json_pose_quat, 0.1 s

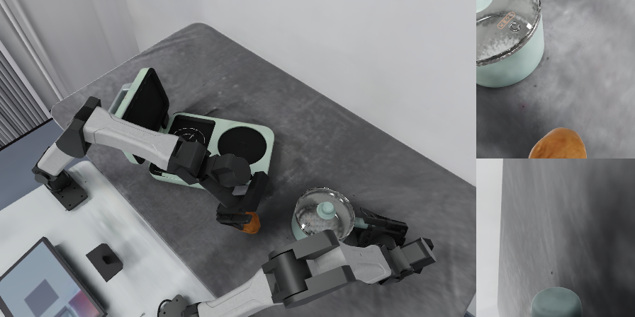R 503 -428 51, 75 46 -48, -42 -23 -88, 56. L 266 -207 102, 23 -61 -76, -93 -36 0, 45. Camera -10 -447 918, 41 38 -83, 68 -73 0
{"right": {"position": [0.503, -0.428, 0.051], "rotation": [0.447, -0.747, 0.428, -0.244], "gripper": 0.056}, "left": {"position": [0.266, -0.207, 0.102], "rotation": [0.196, 0.774, -0.530, 0.286], "gripper": 0.045}}

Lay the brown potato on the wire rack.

{"right": {"position": [0.503, -0.428, 0.050], "rotation": [0.446, -0.747, 0.428, -0.244], "gripper": 0.057}, "left": {"position": [0.285, -0.181, 0.124], "rotation": [0.193, 0.789, -0.495, 0.310], "gripper": 0.000}}
